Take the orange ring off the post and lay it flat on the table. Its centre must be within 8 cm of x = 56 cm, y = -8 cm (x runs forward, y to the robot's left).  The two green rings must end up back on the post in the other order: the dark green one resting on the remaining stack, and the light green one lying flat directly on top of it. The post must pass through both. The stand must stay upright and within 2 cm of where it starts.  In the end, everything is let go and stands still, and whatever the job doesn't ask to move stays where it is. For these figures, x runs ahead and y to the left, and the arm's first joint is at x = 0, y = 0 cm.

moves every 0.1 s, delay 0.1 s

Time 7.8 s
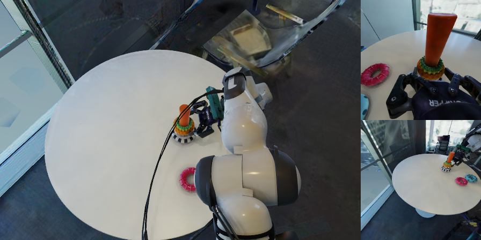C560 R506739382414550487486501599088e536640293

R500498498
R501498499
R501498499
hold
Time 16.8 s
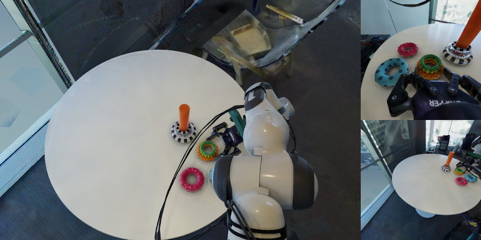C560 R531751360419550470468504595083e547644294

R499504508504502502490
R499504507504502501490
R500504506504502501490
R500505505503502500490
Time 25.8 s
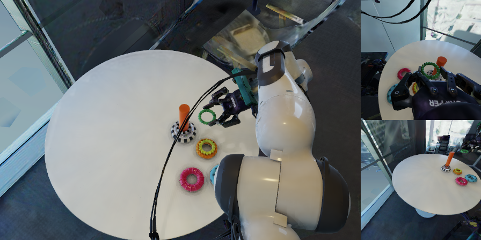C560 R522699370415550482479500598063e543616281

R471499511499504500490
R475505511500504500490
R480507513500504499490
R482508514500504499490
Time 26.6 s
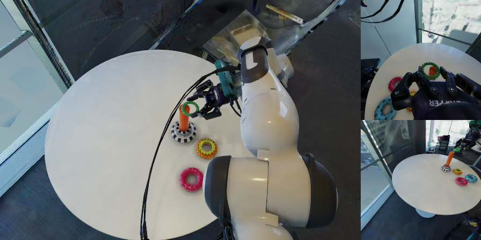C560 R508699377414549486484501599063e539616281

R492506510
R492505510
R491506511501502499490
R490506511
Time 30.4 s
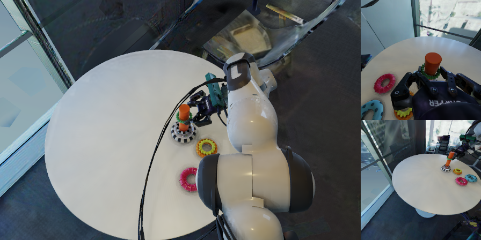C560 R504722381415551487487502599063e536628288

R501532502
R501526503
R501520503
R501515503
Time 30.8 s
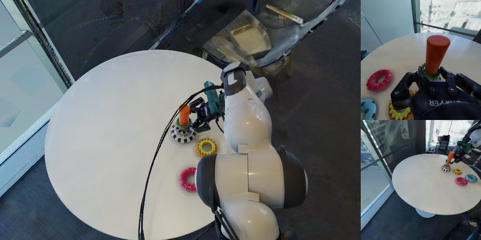C560 R503732381415551487486503599063e536634291

R502512502
R502507502
R501506502
R501506502
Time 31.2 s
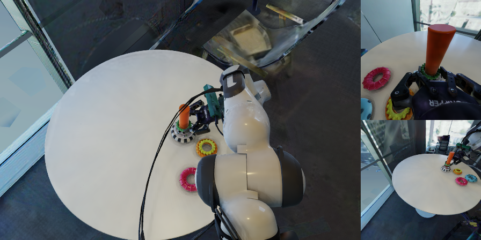C560 R504736381415551487486503599063e537636292

R501508502
R501509502
R501507502
R501504502
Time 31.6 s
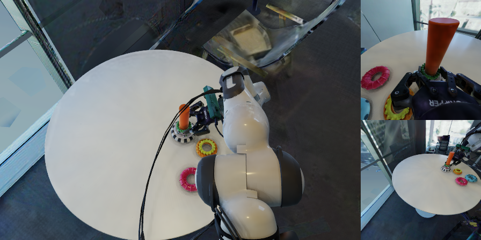C560 R504738381415551487486503599063e537638292

R501501502
R501500502
R502501501
hold
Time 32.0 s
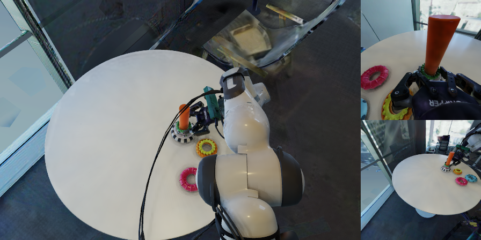C560 R504739382414550488486501599063e537638293

hold
hold
hold
hold
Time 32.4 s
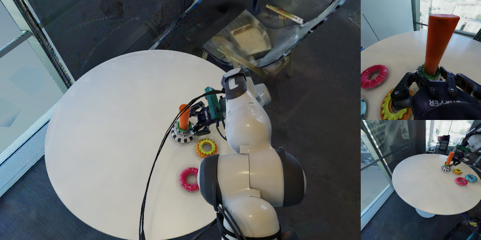C560 R504739382414549488486500599063e538639293

hold
R500500499500500499517
R500500499500500499517
R500500498500500499517
R500500498500499499509
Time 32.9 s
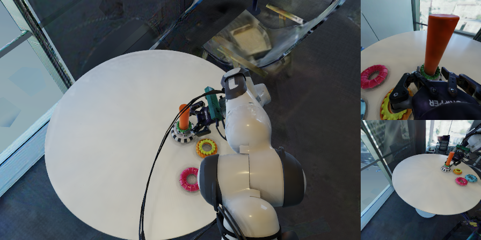C560 R504739382414550488487500599076e538639293

R500500498
hold
hold
hold
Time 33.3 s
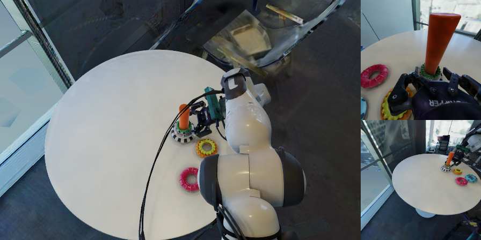C560 R504739382414550488486500599080e538639293

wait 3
R506497500
R512496501
R526493503
R538489505
R537488504
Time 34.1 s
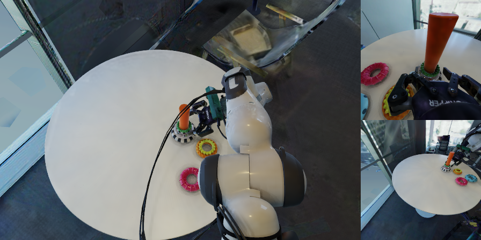C560 R507739382415552488486500599080e539639293

R540488497498499503500
R542491490498498503500
R531495489498498503500
R524500478498495503500
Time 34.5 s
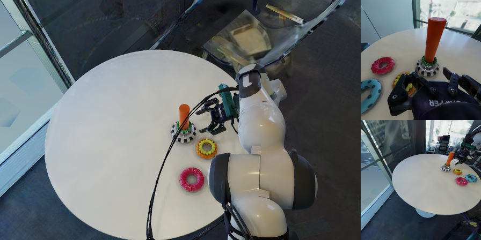C560 R519735382416552489486499599080e544639292

R518504467498492503500
R514507461498490502500
R511510461499491503500
R508510464499493503500
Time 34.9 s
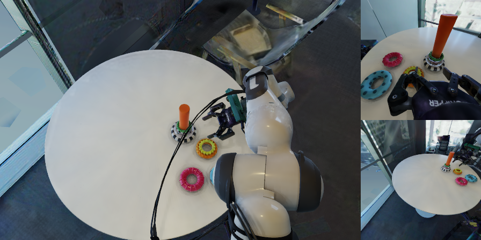C560 R525737375417553482479500598080e546638292

R506509469499495503500
R505506473498496503500
R504503477498496503500
R503500480498497503500
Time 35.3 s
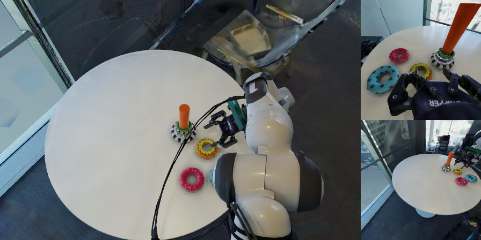C560 R527742369418553478474500596080e546638292

R502498484499498503500
R502499485499498503500
R502500484499498503500
R502501484498498503500
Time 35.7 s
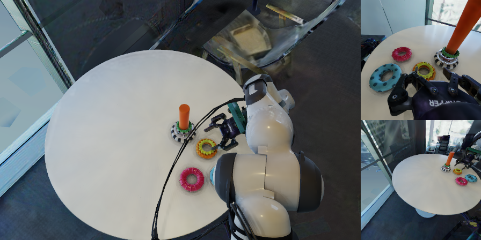C560 R528743366419553476471500596080e546638292

R502501484498498503500
R502500486498499503500
R501498489498499503500
R501497490498500503500
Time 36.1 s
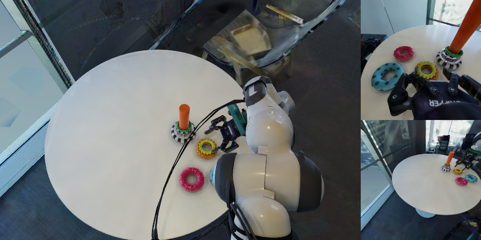C560 R528744364419553475470500595080e546638292

R501497491499500503500
R501497491499500503500
R501496492499500503500
R500496493499500503500
R500496496
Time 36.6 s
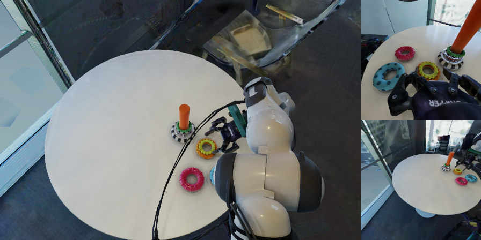C560 R529744363419552474469500595080e547638292

R500496499
R499497501
R499497501
R498498502
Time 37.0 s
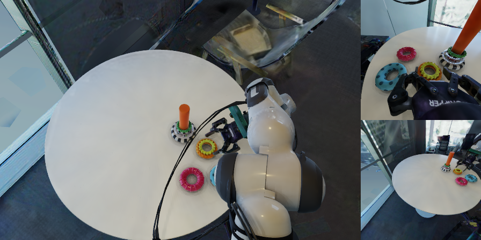C560 R529744362418550473469500595080e547638292

R498498502
R499498501
R499499501
hold
hold
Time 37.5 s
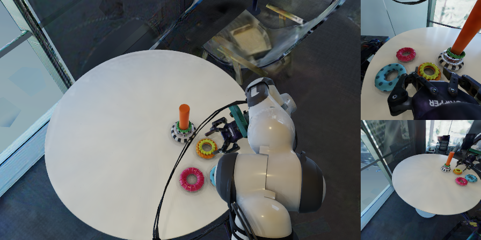C560 R529743362417550474470500595080e547638292

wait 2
R498504499
R496507499
R494509498
R494512498
R496511500
R498510502
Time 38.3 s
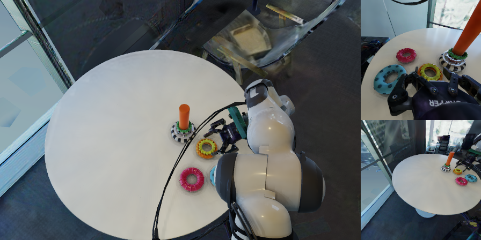C560 R527744361417549473469500595080e547638292

R499509503
R500509504
R500509504
R500508504
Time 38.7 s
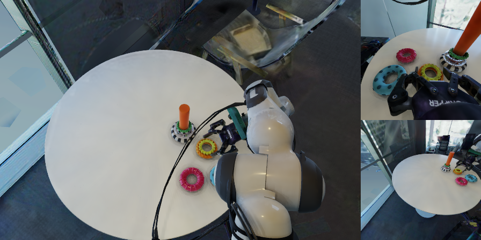C560 R527745360417549473470500595080e547638292

R500507503
R500505502
R500504501500500499470
R500503501500500499470
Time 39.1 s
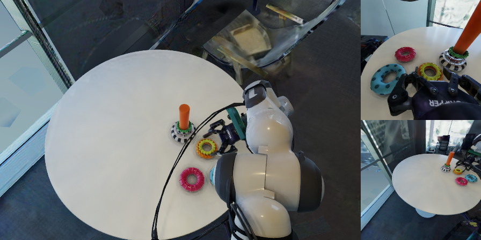C560 R527746361417550474470500595079e546638292

R501501501500500500472
R501501500500500500482
R501501500499500500486
R501501500499500500486
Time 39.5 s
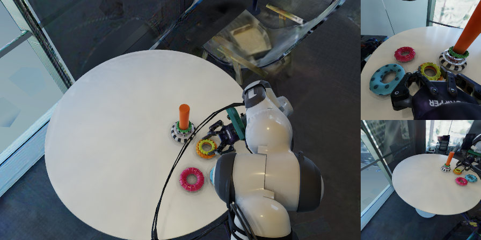C560 R526746361417550474470500595064e546638292

R501501500499500500486
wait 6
R501496500
R501491500
R501476500
R500461500
R498440500
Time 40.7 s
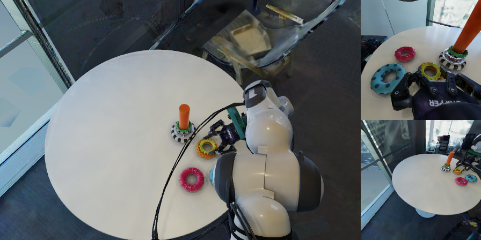C560 R527746362417550474471500596064e546638292

R496423499500501500490
R494412498500502500490
R494430494
R493431489499503500490
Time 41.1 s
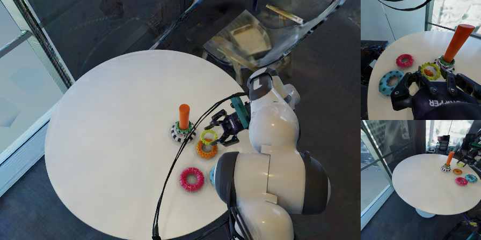C560 R527729366417550476472500596064e546631289

R490432488499504500490
R487427489499505501490
R477429497499505501490
R468434504499506501490
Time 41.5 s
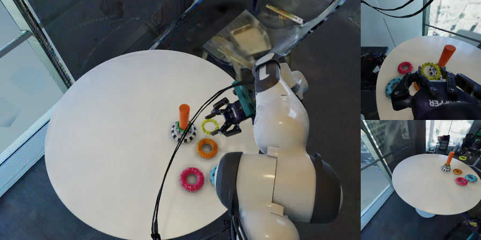C560 R526712368417551479476500597064e544622284

R460453511499506502490
R457471515499506502490
R461486517500505501490
R471493513500505501490
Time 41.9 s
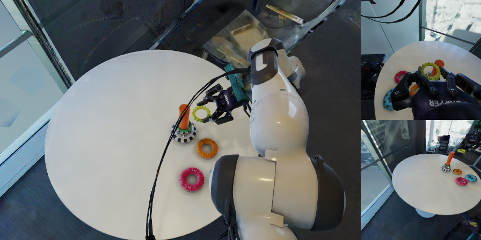C560 R516700373415551483480500598064e541616281

R477496513500504501490
R482497513500504501490
R484498513501503501490
R485498513
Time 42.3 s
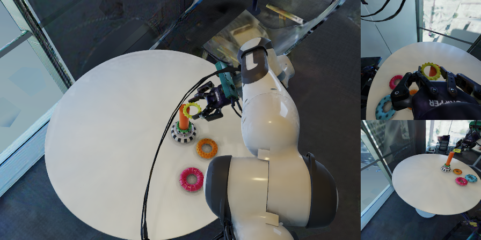C560 R509700376415550485483501599064e539617281

R486497512
R487497511501502500490
R490495509
R491495508
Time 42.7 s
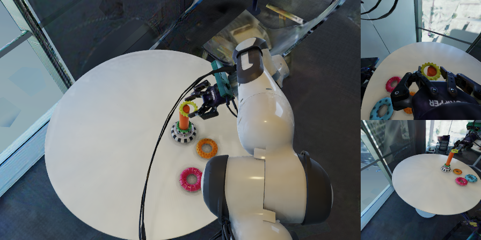C560 R506702379415550486484501599064e538618282

R491494508
R490495509
R490495508
R492495507
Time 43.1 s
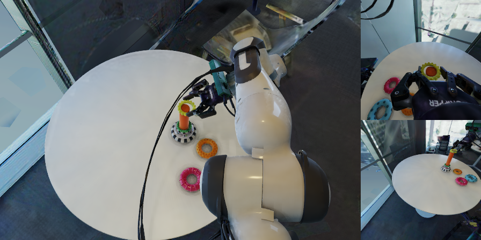C560 R505702380415550486484501599064e538619283

R494494505
R496493505
R496493504
R496493504
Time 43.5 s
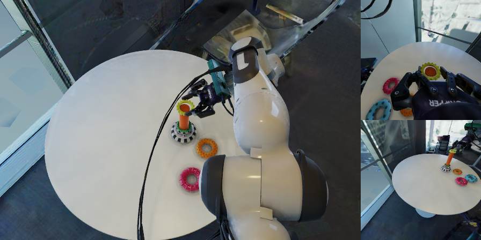C560 R504702381415550486484501599064e537620283

R497493503
R498494501
R500495500
R501495499
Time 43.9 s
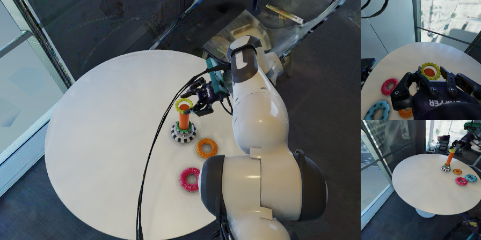C560 R503702382415551487485500599064e537620283

R502496498
R502497498
R501498497
R499499497
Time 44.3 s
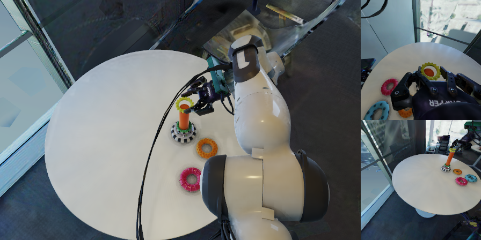C560 R503701382414550488486500599064e538619283

R499501496
R499501496
R500501496
R500501497
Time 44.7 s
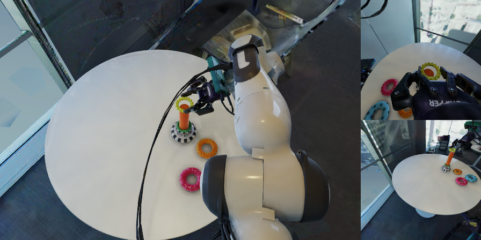C560 R503700382414550488486500599064e538619283

R500501497
hold
hold
hold
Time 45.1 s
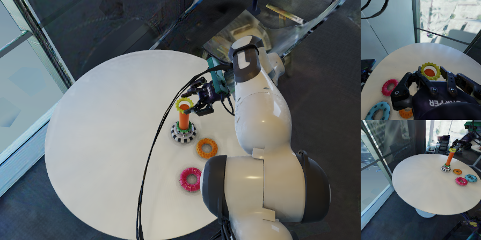C560 R503700382414550488486500599064e538619283

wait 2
R499505501
R499508501
R499513501
R499518501
R499523502
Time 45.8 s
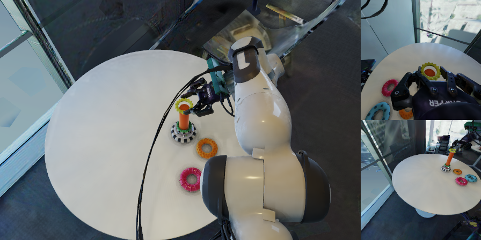C560 R503701381414550488486500599064e538619283

R500526503
R501537504
R501547505
R501539505
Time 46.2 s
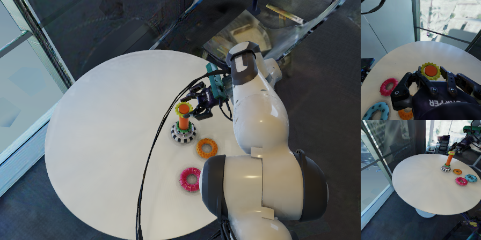C560 R503707381414550488486501599064e537620284

R501543505
R501542507
R501542508
R501539509
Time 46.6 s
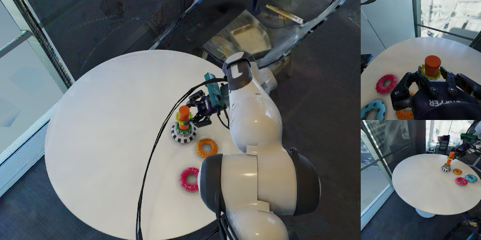C560 R503719379415551487485501599064e537625287

R501535510
R501529511
R501523512
R501519512
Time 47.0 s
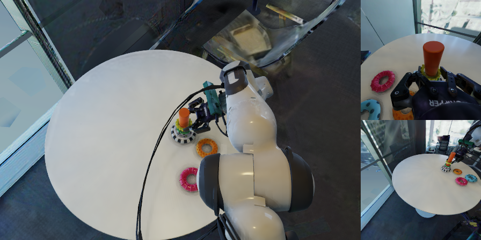C560 R503729378415552486485502599064e537629289

R501516513
R501512513
R501512512
R502513512
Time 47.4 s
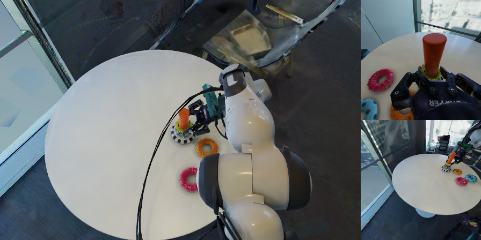C560 R503732378416552486485502599064e537631290

R502514511
R501514511
R501512511501501503490
R501509512
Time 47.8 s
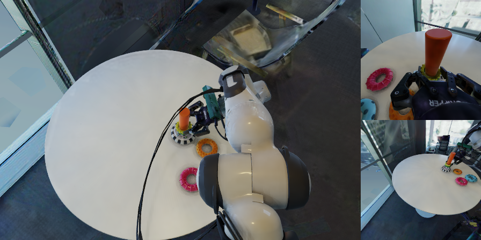C560 R503734378416552486485502599064e537632290

R501507512
R501505512
R501505512
R501505512
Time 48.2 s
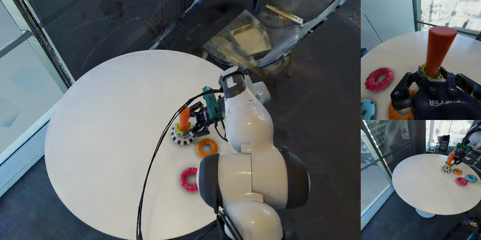C560 R503735378415551487486502599064e537633291

R501504511
R501502508
R501500505
hold
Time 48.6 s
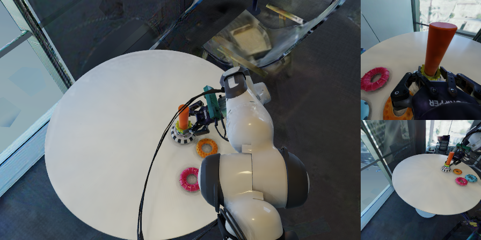C560 R503736381414550488487500599064e538636292

hold
hold
R500500498
R500500497
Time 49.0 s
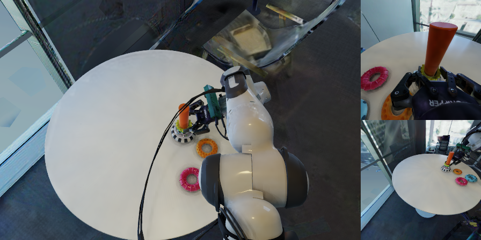C560 R503736382414550488486500599064e539637292

R500500497
R500500498
R500500498
R500500498
R500500498
R500500498500500499524
R500500498500500499524
R500500498500500499524
R500500498500500499515
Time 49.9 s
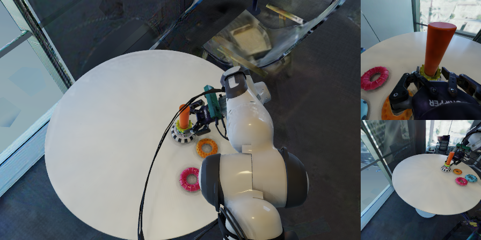C560 R503736382414549488486500599077e539637292

R500499498500500499506
R499499498
R499499498
R499498499
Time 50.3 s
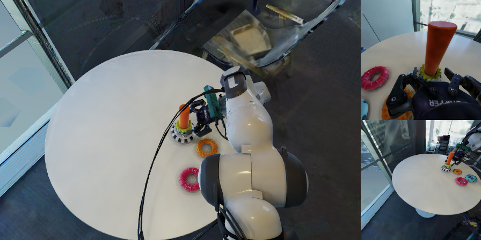C560 R503737382414550488486500599088e538637292

R500498499
R501498500
R501498500
R501498500
R505496500
R510495501
R523490503
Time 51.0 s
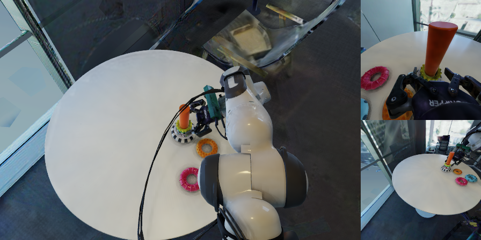C560 R504736381414550488486500599088e538636292

R531486504
R530485504
R534478505
R536473507
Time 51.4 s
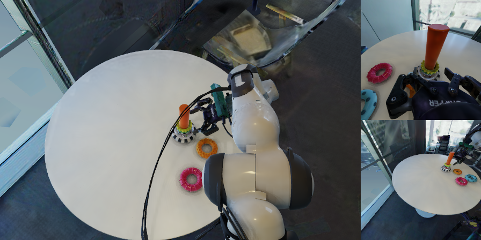C560 R511734382415552489487500599088e541635291

R530475507
R524478507
R513487505
R506494504
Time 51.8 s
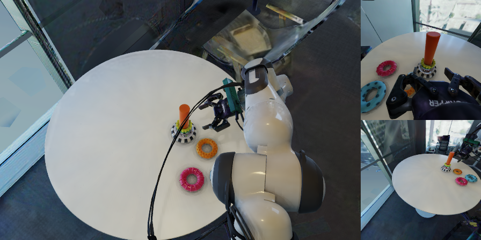C560 R520727383415551490487498599088e545634291

R501498503
R500499502
R500499503
R500499503
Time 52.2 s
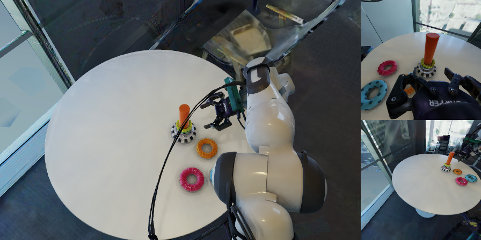C560 R521726383415551489487499599088e545634290

R501500504
R501501504
R501503503
R501503502
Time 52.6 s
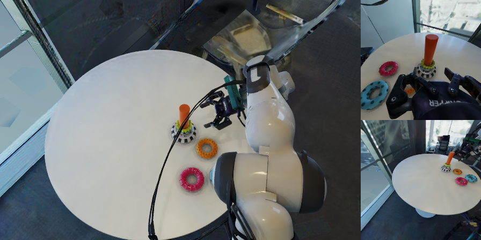C560 R521725383415551488486500599088e546635291

R501502501
hold
hold
R499498500
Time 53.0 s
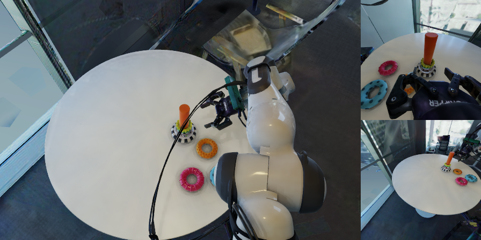C560 R521726384414550488486500599088e547637291

hold
hold
hold
hold
